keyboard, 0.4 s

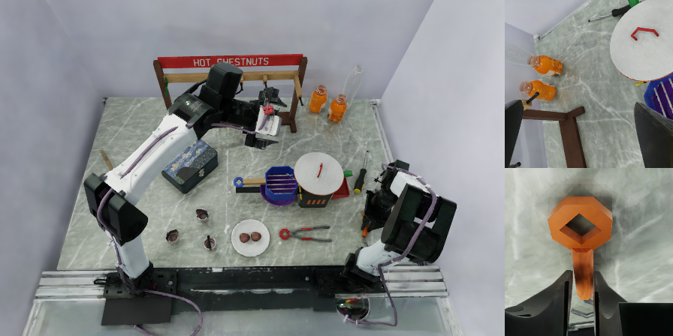R 402 933 353, 0 100 0, 94 0 -34, 13. L 85 599 498, 93 36 5, -19 60 -78, 88. Camera 953, 3 85 52, 100 -3 0

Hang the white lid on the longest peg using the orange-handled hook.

R> r11 w1 x13
